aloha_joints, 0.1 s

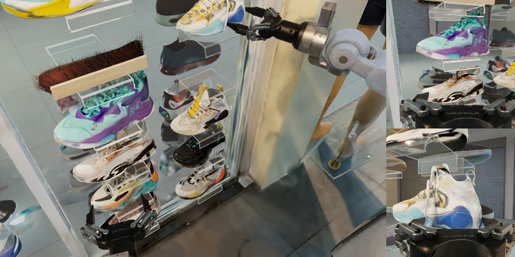R joints -26 31 5 103 67 -12 0, 671 -239 922, 90 43 5, 43 -90 1, 103. L joints 91 -29 -31 -129 -53 2 -15, 478 230 698, 93 -31 -21, -31 -95 0, 103. Camera 71 306 1294, 59 -40 -70, -56 -83 0
[1.592, -0.504, -0.544, -2.248, -0.918, 0.042, -0.270, 1.00, -0.461, 0.533, 0.084, 1.802, 1.169, -0.209, -0.004, 1.00]

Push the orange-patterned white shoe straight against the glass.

[1.592, -0.504, -0.544, -2.248, -0.918, 0.042, -0.270, 1.00, -0.463, 0.554, 0.086, 1.815, 1.157, -0.221, 0.006, 1.00]
